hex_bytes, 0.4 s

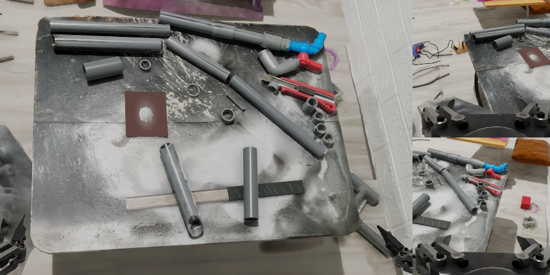R 504 742 190, -30 59 75, 93 1 36, 97. L -143 728 163, 13 61 78, 99 -1 -15, 88. Camera 863, 20 90 38, 98 -22 0

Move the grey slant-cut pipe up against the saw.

8008008008008008000009F4C52AFB7B968569D552
